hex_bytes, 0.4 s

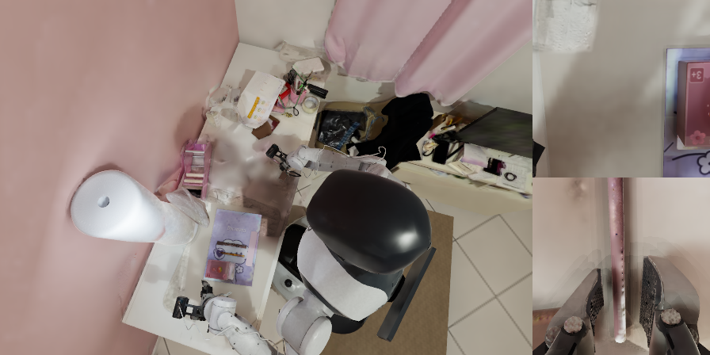R 95 1235 457, -28 94 21, 60 0 80, 25. L -270 1100 -185, -54 84 6, 14 2 99, 119. Camera 1249, 0 96 30, 100 0 0

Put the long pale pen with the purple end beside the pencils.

7F97FF80B80E8027FCFFF800800800800800800021
